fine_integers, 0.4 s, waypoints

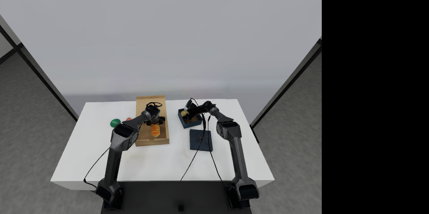R 560 -123 58, 29 58 -76, -88 48 3, 60. L 449 113 103, 25 2 -97, -9 100 -1, 58. Camera -123 48 966, 64 2 -76, 0 -100 -3
56043,-12272,5805,-12685,21542,5044,5976,44915,11332,10291,-1389,28837,44,5776

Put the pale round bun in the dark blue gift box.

57234,-11756,3392,-12464,21421,4784,5566,44789,11083,4752,-1544,28929,-785,5326
